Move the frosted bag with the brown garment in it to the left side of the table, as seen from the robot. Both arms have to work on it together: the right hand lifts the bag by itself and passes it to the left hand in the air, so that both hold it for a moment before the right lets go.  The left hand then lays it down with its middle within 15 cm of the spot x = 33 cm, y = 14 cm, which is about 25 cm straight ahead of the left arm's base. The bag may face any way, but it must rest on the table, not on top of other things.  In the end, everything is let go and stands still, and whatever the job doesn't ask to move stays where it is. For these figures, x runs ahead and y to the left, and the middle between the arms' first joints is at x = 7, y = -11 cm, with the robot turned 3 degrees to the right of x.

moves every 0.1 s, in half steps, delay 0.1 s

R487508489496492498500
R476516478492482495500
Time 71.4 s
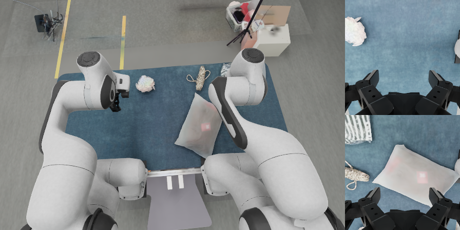C572 R563698336500600500505500400085e567613217 L437695331499600500502500400085e443613212

R457530461489470491500
R444544445483460489500
R454542452485466489500
R456548448485464489500
R458552449485460489500
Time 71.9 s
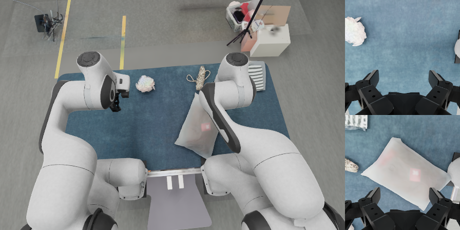C572 R554703329505600493523492403085e569613217 L437695331499600500502500400085e443613212

R467546455487466489500
R462552453485464489500
R460556451483462487500
R465552457483464489500
R461560455483464487500
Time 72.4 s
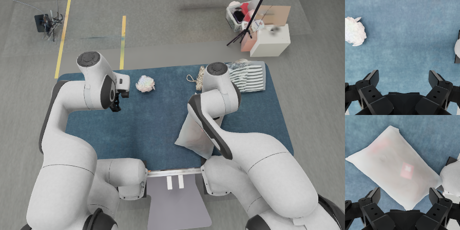C572 R545711321513598488542484411085e571612219 L437695331499600500502500400085e443613212

R457564455481462486500
R461560461483466489500
R457566459483464489500
R453570458483462491500
R457566463485464491500
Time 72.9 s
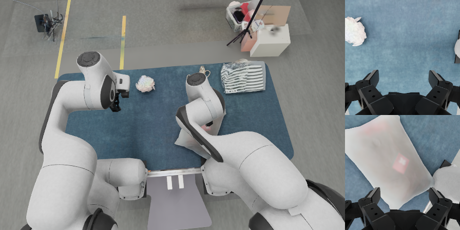C572 R538719313523596483558473423085e571610225 L437695331499600500502500400085e443613212

R455572460485464491500
R453578460483464491500
R455576460483466493500
R453582458483466491500
R453586458481466490500
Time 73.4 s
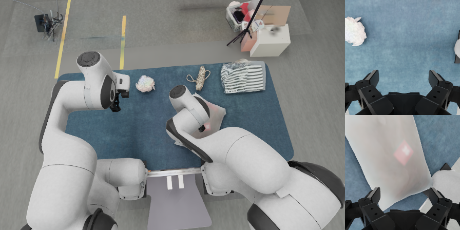C572 R530731306532593482570464439085e567607234 L437695331499600500502500400085e443613212

R455584458483466491500
R466566469485474493500
R470558478486476495500
R475548486488480495500
R475544488490480495500
